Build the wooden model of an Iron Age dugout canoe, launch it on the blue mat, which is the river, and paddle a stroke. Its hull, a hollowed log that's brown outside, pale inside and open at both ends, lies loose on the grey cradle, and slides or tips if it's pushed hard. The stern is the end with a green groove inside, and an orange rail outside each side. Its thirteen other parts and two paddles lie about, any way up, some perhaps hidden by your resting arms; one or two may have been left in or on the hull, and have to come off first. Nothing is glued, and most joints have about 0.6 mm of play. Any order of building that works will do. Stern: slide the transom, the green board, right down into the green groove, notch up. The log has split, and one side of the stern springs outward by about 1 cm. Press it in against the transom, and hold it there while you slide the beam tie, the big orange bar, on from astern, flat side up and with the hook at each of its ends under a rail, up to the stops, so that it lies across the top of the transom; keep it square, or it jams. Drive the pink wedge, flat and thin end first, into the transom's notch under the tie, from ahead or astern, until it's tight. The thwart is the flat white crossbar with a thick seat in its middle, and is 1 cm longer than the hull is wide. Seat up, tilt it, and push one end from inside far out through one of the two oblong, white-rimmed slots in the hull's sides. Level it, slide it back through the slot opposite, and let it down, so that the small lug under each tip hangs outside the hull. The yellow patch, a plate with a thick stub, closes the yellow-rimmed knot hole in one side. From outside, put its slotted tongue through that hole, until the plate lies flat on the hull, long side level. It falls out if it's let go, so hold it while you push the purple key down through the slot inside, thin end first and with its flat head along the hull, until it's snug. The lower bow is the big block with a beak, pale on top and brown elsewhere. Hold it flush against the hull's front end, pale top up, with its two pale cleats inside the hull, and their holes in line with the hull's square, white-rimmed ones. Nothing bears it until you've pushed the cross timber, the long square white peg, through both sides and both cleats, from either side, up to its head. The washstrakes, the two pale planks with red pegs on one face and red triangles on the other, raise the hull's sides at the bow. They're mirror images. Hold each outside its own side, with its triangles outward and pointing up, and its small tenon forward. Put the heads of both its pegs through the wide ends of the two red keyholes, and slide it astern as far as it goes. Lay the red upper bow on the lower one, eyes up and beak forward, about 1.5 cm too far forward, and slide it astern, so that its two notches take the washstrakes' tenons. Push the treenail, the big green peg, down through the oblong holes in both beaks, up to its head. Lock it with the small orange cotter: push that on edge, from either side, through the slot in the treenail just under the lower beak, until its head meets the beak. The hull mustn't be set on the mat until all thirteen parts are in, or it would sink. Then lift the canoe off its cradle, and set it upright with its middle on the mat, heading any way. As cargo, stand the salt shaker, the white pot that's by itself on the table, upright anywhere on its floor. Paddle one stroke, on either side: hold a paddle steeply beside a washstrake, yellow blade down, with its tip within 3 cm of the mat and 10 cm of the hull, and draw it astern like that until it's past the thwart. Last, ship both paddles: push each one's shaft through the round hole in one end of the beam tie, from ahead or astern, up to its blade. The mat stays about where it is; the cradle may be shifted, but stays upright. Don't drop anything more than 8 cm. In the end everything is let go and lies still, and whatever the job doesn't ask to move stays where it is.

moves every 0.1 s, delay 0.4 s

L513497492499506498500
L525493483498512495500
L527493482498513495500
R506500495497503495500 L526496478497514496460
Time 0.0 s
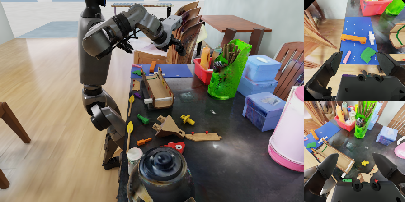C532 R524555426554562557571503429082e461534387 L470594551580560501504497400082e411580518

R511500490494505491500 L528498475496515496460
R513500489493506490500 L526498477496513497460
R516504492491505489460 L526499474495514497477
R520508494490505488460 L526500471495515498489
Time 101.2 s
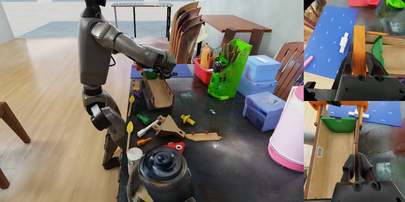C532 R514607475485573566598501521009e497553411 L497603508565573518524502403028e433584516

R500502500 L502497482494505498490
R500502500 L502498481494505498490
R500502500 L502498481494506498490
R500502500 L502498482494506498490
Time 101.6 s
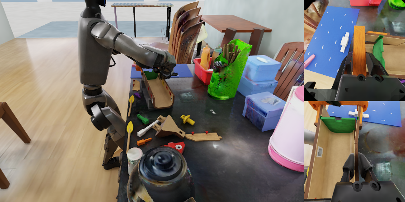C532 R514607475485573566598501521009e497553411 L496603508565573521526504404028e433585515

R500502500 L502498482493506499490
R500502500 L502498482493505499490
R500502500 L502498482493505499490
R500502500 L502498482494505499490
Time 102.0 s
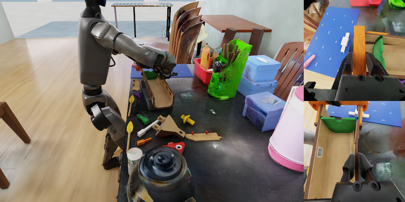C532 R514607475485573566598501521009e497553411 L496603508565573521526505404028e433585515

R500502500 L502498486494505499490
R500502500 L502498490494505499490
R500502500 L502498491494505499490
R500502500 L502498495495504499490
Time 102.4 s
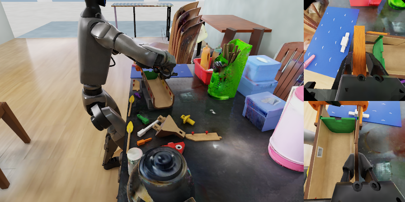C532 R514607475485573566598501521009e497553411 L496603508565573521526505403028e433585515

R500502500 L501498499496503499490
R500502500 L501498500497502498490
R500502500 L502499499497501499490
R500502500 L503500499
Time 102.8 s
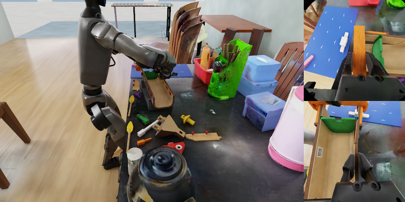C532 R514607475485573566598501521009e497553411 L496603508565574518524502403028e433585516

R500502500 L504499498
R500502500 L505497498
R500502500 L504496497
R500502500 L502495496
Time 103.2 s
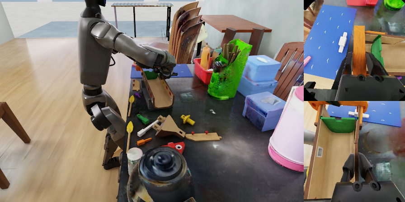C532 R514607475485573566598500521009e497553411 L496603508566574514522499402028e432584517

R500502500 L500496494
R500502500 L499497493499502499490
R500502500 L500498492498503498490
R500502500 L500500491498503498490
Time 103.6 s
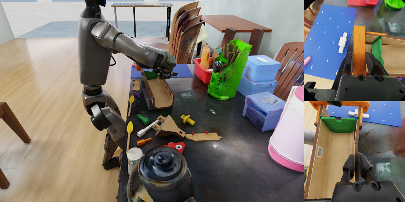C532 R514607475485573566598500521009e497553411 L497603508566574514522499403028e433584517

R500502500 L502501490497503499490
R500502500 L504501490497503499490
R500502500 L504499490497503500490
R500502500 L503496490498502499490
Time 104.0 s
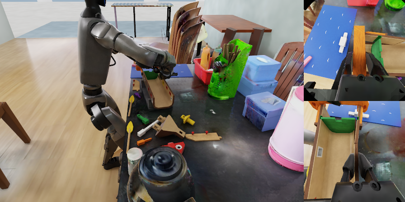C532 R514607475485573566598500521009e497553411 L497603508566574515523499403028e433584517

R500502500 L501495489497502499490
R500502500 L500495488497503499490
R500502500 L500496488497504498490
R500502500 L500498488496504498490
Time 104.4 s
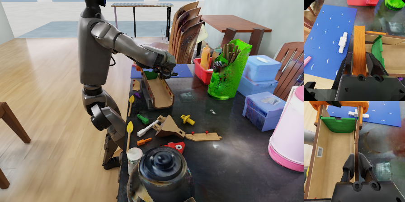C532 R514607475485573566598500521009e497553411 L497604508566574515523500403028e433584517

R500502500 L502499488496503498490
R500502500 L503500489497503499490
R500502500 L504500489497503499490
R500502500 L505499488497503499490
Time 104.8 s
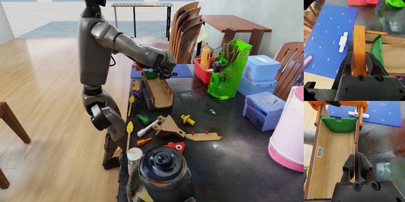C532 R514607475485573566598500521009e497553411 L496603508565574516523500403028e433584516

R500502500 L504498487496503499490
R500502500 L502498486496503499490
R500502500 L502497482496503499490
R500502500 L502497480496503499490
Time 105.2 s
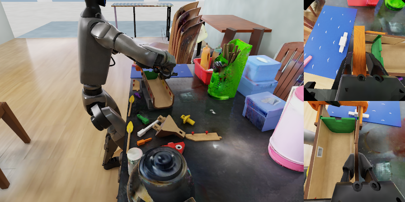C532 R514607475485573566598500521009e497553411 L496603508566574516523501403028e432585516

R500502500 L502497477495504499490
R500502500 L502498480495505498490
R500502500 L503498484495505498490
R500502500 L503497485496505498490
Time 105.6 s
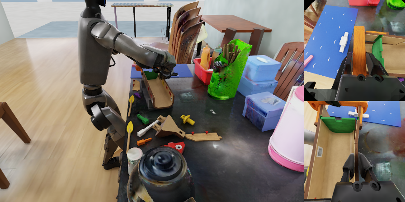C532 R514607475485573566598500521009e497553411 L496603508565574518525502403028e433585515

R500502500 L503498485496505499490
R500502500 L502498485495505499490
R500502500 L503498485495505499490
R500502500 L503498485495506499490
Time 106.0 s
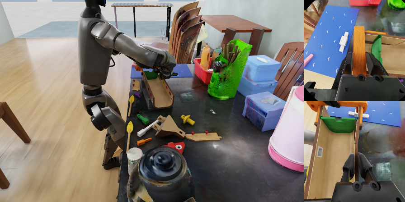C532 R514607475485573566598500521009e497553411 L496603507565574520527503404028e433585514

R500502500 L503498485495506499490
R500502500 L503498485495506499490
R500502500 L502498485495505499490
R500502500 L502498488497503499490
R500502500 L501499491499501500490
R500502500 L501500493500500500490
R500502500 L501500493
R500502500 L501500493
R500502500 L501500493
R500502500 L501500493
R500502500 L501500493
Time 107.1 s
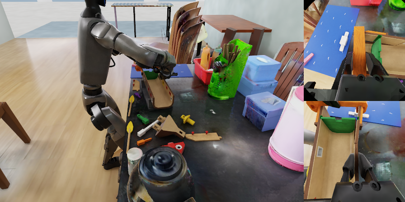C532 R514607475485573566598500521008e497553411 L496603507564574521528503404028e433585514

R500502500 L501500493
R500502500 L501500493
R500502500 L501500493
R500502500 L503499491497506497490
R500502500 L504498489495510495490
R500502500 L504498488495510495490
R500502500 L503498487496508497490
R500502500 L503499488496505499490
R500502500 L503499488496505499490
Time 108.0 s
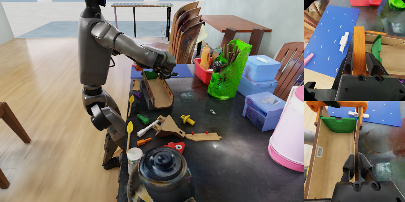C532 R514607475486573566598500521008e497553411 L496603507565573521527503404028e433585514

R500502500 L502499488496505499490
R500502500 L502499488497505499490
R500502500 L502499488497505499490
R499502500 L502499488497504499490
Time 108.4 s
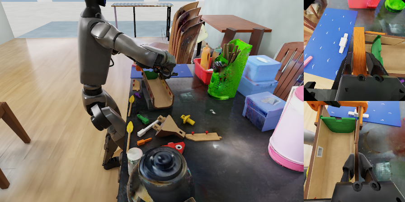C532 R514607475486573566598500521008e497553411 L497603507568571518524502403028e432585516

R499502500 L502499488497504499490
R499502500 L502499488497504499490
R500502500 L502499488496505499490
R500502500 L502499488496505499490
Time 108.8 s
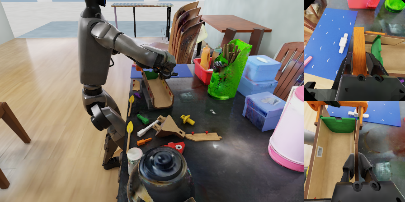C532 R514607475486573566598500521008e497553411 L497603507568571518524502403028e431585516

R499502500 L504498486496506497490
R499502500 L505498484496507495490
R499502500 L504498484496507496490
R499502500 L504498484496507497490
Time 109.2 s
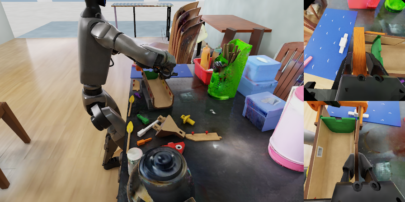C532 R514607475486573566598500521008e497553411 L497603507568571518524502403028e431585516

R499502500 L503498484495506498490
R499502500 L503498484495506499490
R499502500 L502498484495506499490
R498502500 L502498484495506499490
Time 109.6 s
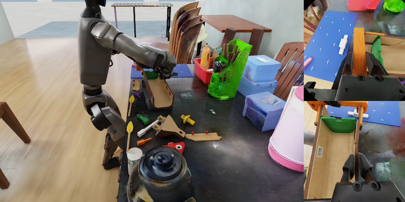C532 R515607475486573566598500520008e497553411 L497603507570569518523502403028e430585516

R498502500 L502498484495506499490
R498502500 L502498484495506499490
R498502500 L502498484495506499490
R498502500 L502498484495506499490
R498502500 L502498484495506499490
R499502500 L502498484495506499490
R499502500 L502497488496505499490
R498502500 L502497492497504498490
R498502500 L502497493497504498490
R498502501 L502496496498503498490
R499502500 L502495499499502498490
R499502500 L502495499
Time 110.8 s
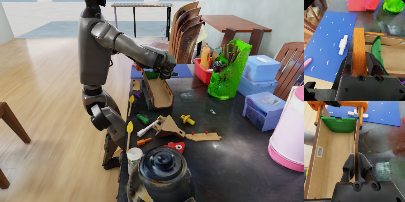C532 R515607475486573566598500520008e497553411 L497603507570569518523502403028e430584517

R498502500 L502496497
R498502500 L502497495
R498502501 L500497495
R498502500 L499498495
